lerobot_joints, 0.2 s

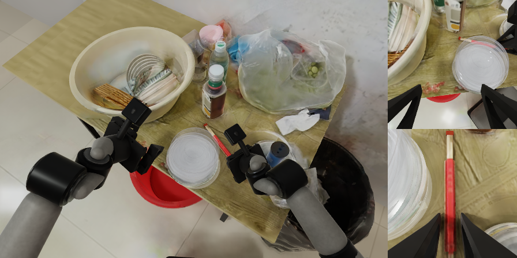R joints -3 16 -32 -114 12 67 -1, 509 5 13, 47 35 -81, 60 -80 0, 27. L joints 13 60 24 -144 49 63 -23, 483 229 167, 55 -41 -72, -60 -80 0, 81. Torso joints 528. Base. Camera 235 98 708, 46 4 -89, 6 -100 -1
{"right_j1.pos": -2.7, "right_j2.pos": 16.2, "right_j3.pos": -32.3, "right_j4.pos": -113.5, "right_j5.pos": 11.9, "right_j6.pos": 66.7, "right_j7.pos": -1.1, "right_grip.pos": 30, "left_j1.pos": 13.4, "left_j2.pos": 60.5, "left_j3.pos": 23.8, "left_j4.pos": -143.9, "left_j5.pos": 48.6, "left_j6.pos": 62.8, "left_j7.pos": -23.2, "left_grip.pos": 90, "t1.pos": 527.8, "forward.pos": 0.0, "left.pos": 0.0, "turn_left.pos": 0.0}

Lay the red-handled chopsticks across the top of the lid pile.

{"right_j1.pos": -2.4, "right_j2.pos": 16.1, "right_j3.pos": -32.1, "right_j4.pos": -113.7, "right_j5.pos": 11.9, "right_j6.pos": 67.1, "right_j7.pos": -1.1, "right_grip.pos": 31, "left_j1.pos": 13.4, "left_j2.pos": 60.5, "left_j3.pos": 23.8, "left_j4.pos": -143.9, "left_j5.pos": 48.6, "left_j6.pos": 62.8, "left_j7.pos": -23.2, "left_grip.pos": 91, "t1.pos": 527.8, "forward.pos": 0.0, "left.pos": 0.0, "turn_left.pos": 0.0}
